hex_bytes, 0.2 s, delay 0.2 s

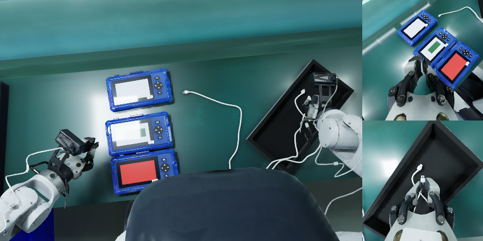R 420 989 228, 3 84 55, 100 -1 -4, 10. L -253 900 82, 48 57 66, 81 1 -59, 0. Camera 1036, 0 99 17, 100 0 0

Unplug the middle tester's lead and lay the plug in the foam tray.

7FF8047ED7FF7F57FFFFF800800800800800800FFF
